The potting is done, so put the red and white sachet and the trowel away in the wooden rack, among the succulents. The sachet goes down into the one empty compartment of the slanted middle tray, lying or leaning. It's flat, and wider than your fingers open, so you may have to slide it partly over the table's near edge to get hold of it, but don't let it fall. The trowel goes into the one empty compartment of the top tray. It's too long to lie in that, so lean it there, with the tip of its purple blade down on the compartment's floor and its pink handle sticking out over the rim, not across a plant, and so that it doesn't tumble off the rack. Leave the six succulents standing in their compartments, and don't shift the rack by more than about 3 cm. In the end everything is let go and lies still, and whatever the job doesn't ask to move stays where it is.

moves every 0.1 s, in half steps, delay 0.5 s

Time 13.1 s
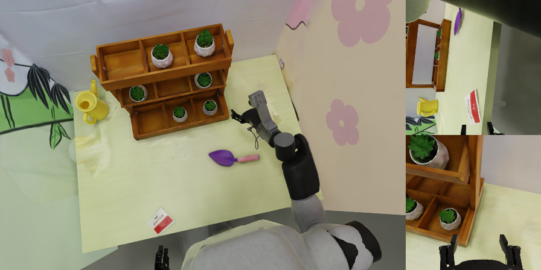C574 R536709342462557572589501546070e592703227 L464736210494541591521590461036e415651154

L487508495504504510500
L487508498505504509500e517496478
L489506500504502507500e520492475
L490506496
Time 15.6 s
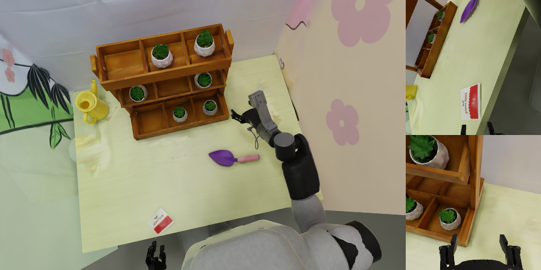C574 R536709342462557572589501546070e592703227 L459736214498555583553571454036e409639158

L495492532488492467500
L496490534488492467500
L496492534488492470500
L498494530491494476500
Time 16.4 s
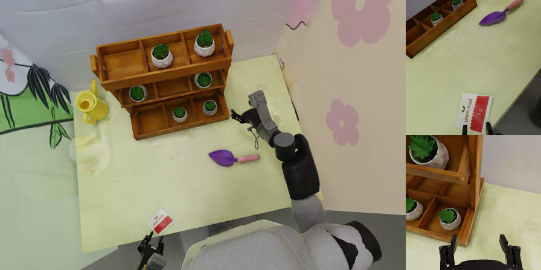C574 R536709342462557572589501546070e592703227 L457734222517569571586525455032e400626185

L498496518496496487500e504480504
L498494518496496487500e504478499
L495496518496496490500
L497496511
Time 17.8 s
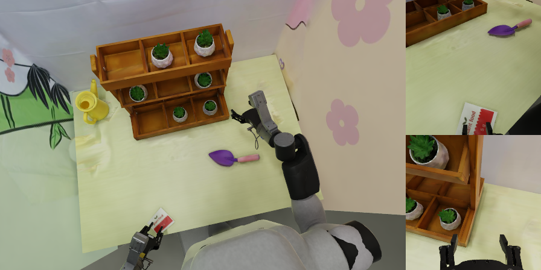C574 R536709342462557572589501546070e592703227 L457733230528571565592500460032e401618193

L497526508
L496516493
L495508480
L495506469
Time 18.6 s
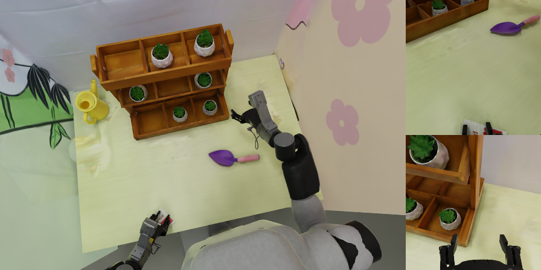C574 R536709342462557572589501546070e592703227 L461743239529569566592500460032e402632174

L495508477
L493508476
L495508474
L495508477
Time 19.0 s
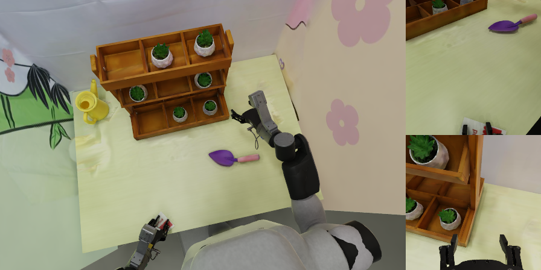C574 R536709342462557572589501546070e592703227 L461743235529569566592500460031e402631176

L495508483
L496508487
L495508489
L496508490
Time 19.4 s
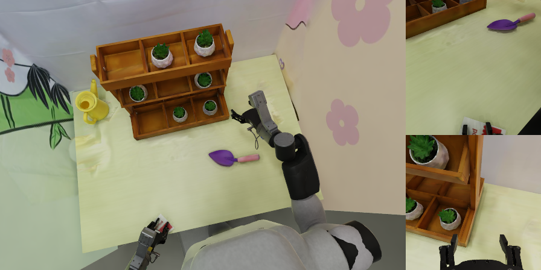C574 R536709342462557572589501546070e592703227 L461743232529569566592500460031e401630177

L495508491
L495508491
L495508491
L495508491
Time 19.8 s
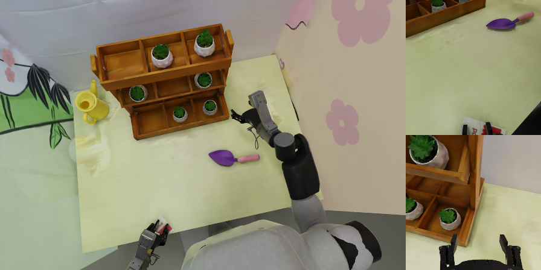C574 R536709342462557572589501546070e592703227 L461743231529569566592500460031e401630178

L495506491
L495506491
L496508493
L496508493
L496506493
L496506493
L496506493
L496506493
L497488494
L499470496
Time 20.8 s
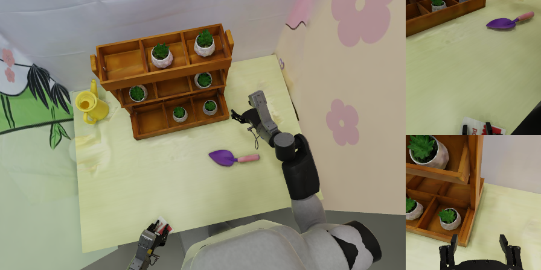C574 R536709342462557572589501546070e592703227 L461743231529569566592500460031e401629178

L504468499510506507500
L504478499522510515500
L502486490524510522500
L500488486521508524500
L505486485516506526500
L505486482516506529500
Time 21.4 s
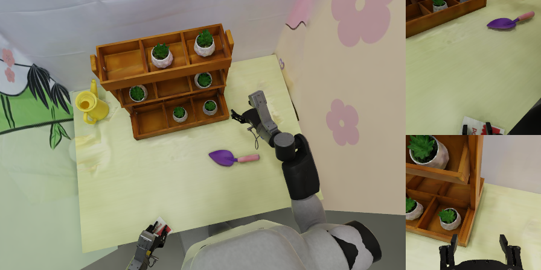C574 R536709342462557572589501546070e592703227 L460740230528570566591502459031e400627182

L508486479514506529500
L508490476512506530500
L509490475512506530505
L508494473511504529505
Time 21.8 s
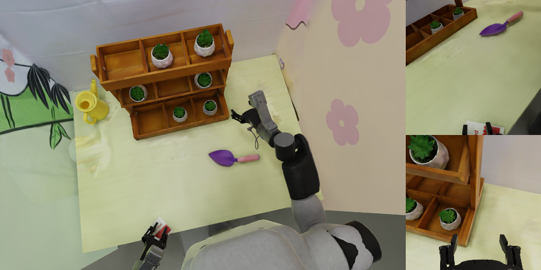C574 R536709342462557572589501546070e592703227 L460736229522562575585525454031e401630177

L508498470509504530500
L508498470511504531500
L506502469511504531500
L505506468511502531500
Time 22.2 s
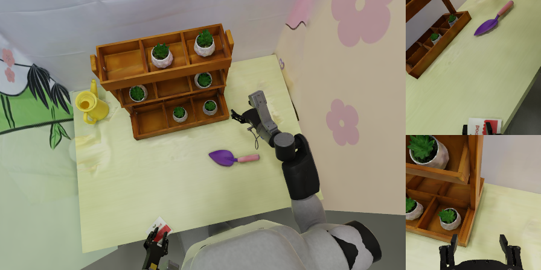C574 R536709342462557572589501546070e592703227 L461733225513558580574548453032e404634170

L502510468512504533500
L502512468512504530500
L498516472512506530500
L493518473513508531500
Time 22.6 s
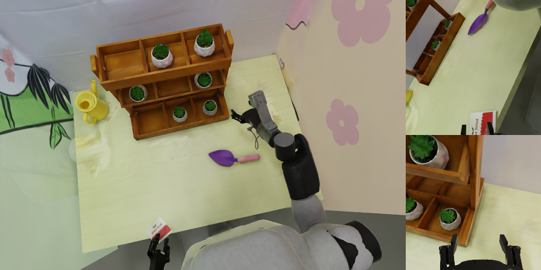C574 R536709342462557572589501546070e592703227 L463732219504553585558568455036e409638160

L489520477512508530500
L490520481509508524500e537516467
L492516489507506519500e535510470
L492512491504500510500
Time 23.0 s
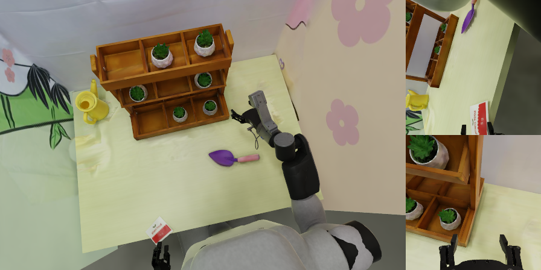C574 R536709342462557572589501546070e592703227 L464734213496545589538583460036e416643149

L494510494503502509500
L496510496503504511500
L493510496503504514500
L494510497504502513500e524506482
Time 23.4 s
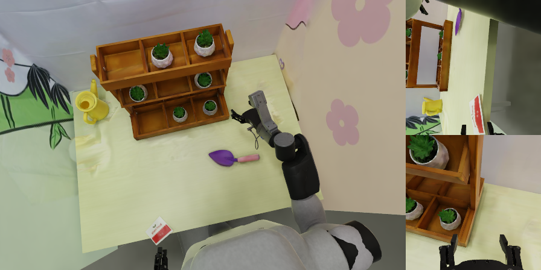C574 R536709342462557572589501546070e592703227 L462737208495537593518592465036e422647143

L496512496504502513500e529506478
L493510496501500507500
L496504498
hold
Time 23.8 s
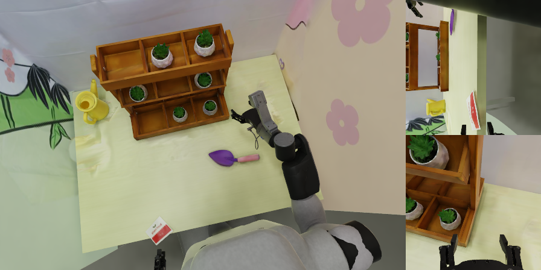C574 R536709342462557572589501546070e592703227 L461739206494535593510593466036e426649141

hold
hold
L497504517513500502500
L494510534525500503500
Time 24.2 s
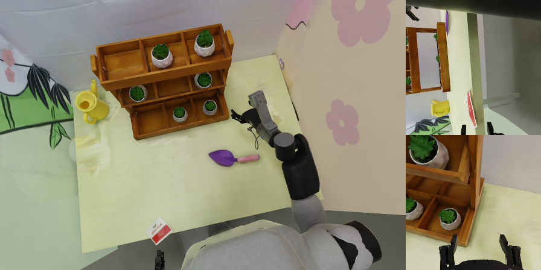C574 R536709342462557572589501546070e592703227 L460741206493533594503594467036e430650138

L491510528520500503500
L494506525513500502500
L497504525511500500500e536522488
L497504528511498500500e540522487
L490504518508496503500
L495502515
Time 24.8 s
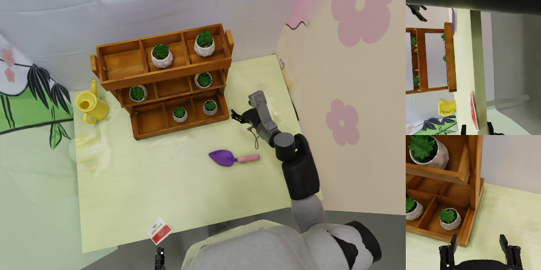C574 R536709342462557572589501546070e592703227 L460742209493523597502597477036e433655137

L497500517
L497500517e516502493
L498498518e519502490
L495500515
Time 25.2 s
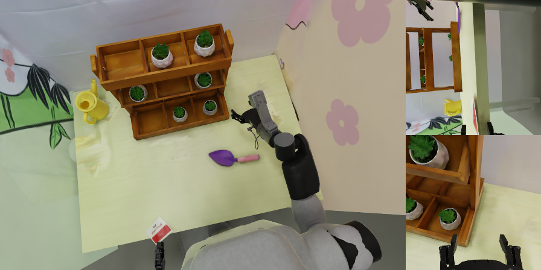C574 R536709342462557572589501546070e592703227 L459743214493516598502599484036e439659136

L498500510501500499464
L498498504501500499464
L499498501500500500478
hold
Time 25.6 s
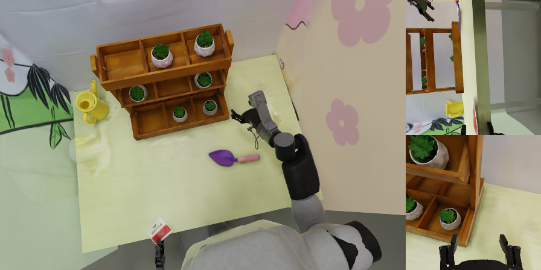C574 R536709342462557572589501546070e592703227 L459743217493514599501599486036e440661135

hold
hold
hold
hold
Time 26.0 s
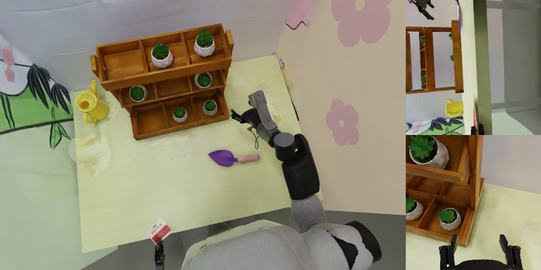C574 R536709342462557572589501546070e592703227 L459744218493514599501599486003e441661135

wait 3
L500486500
L500472500
L504452533500502492499
L504438565497506486499
L509430588500508480499
L515436591502508479499e461474518
L515446582502508482499e471486516
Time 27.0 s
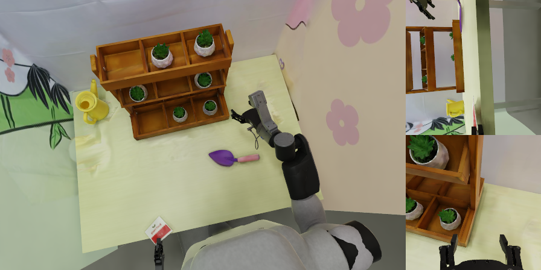C574 R536709342462557572589501546070e592703227 L458742218492514599501599486002e440659135

L511454570502506484499
L510460562502506484499
L513460565503508483499
L511460567502508484499
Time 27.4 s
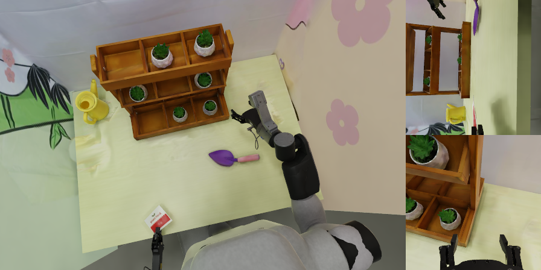C574 R536709342462557572589501546070e592703227 L459731231497517599511598484002e432653137

L511460567502506484499
L513458565503506483499
L511460567503508483499
L511460567503508483499
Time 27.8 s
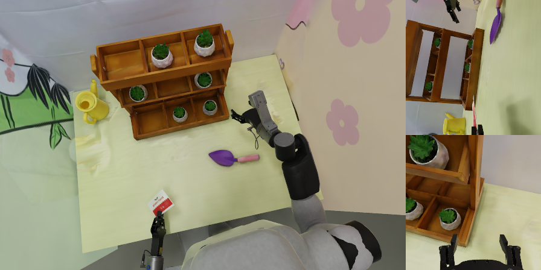C574 R536709342462557572589501546070e592703227 L462723245504517598523596483002e427651141

L511458567503508483499
L513458568505508482499
L510458568505508482499
L510458568502508482499
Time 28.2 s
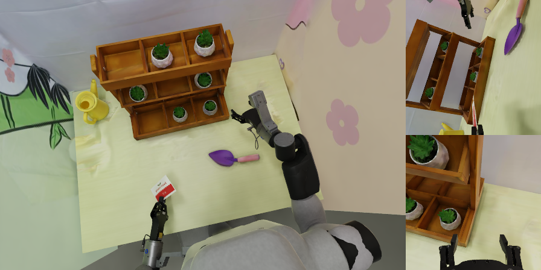C574 R536709342462557572589501546070e592703227 L464716258510517598534592481002e423652144

L510458568500508480499
L509456567503506480499
L509456567502506482499
L510460568499504484499
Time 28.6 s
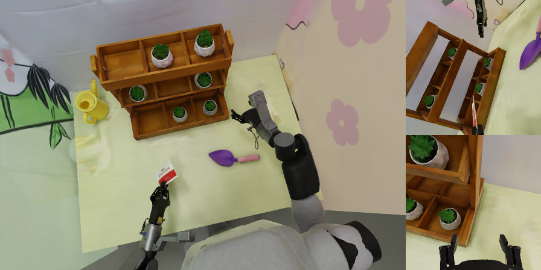C574 R536709342462557572589501546070e592703227 L467709271518515597545587479002e422657148

L510458568500504486499
L511454567499502487499
L511456567497498491499
L514452564499498493499
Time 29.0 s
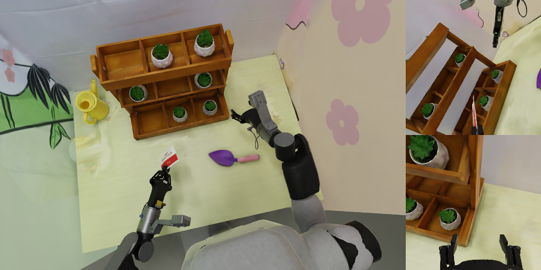C574 R536709342462557572589501546070e592703227 L469702284525513596556579475002e422664153

L520444575497496491499
L524436588495494491499
L529424591497494491499
L529420591497494494499
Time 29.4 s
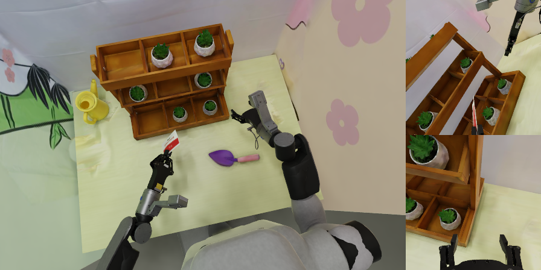C574 R536709342462557572589501546070e592703227 L471696297528514595562573471002e424673160

L529424591497494494499
L531422593499494496499
L520450556
L511474520
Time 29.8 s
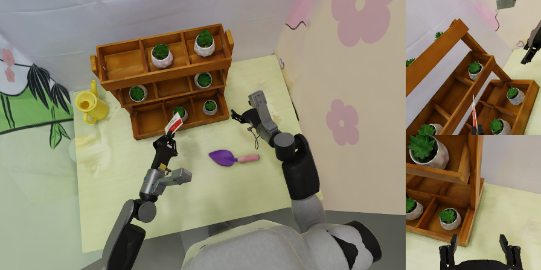C574 R536709342462557572589501546070e592703227 L474687312525518595567567469002e428685174

L503498503
hold
hold
hold
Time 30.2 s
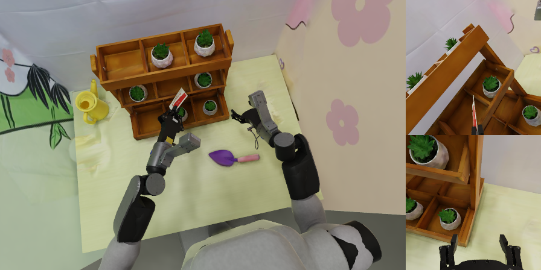C574 R536709342462557572589501546070e592703227 L479675329521521595571564470002e433692196

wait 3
L495500530
L489498558
L489496546
L491496545500498497499
L490498556499498493499
L492496541
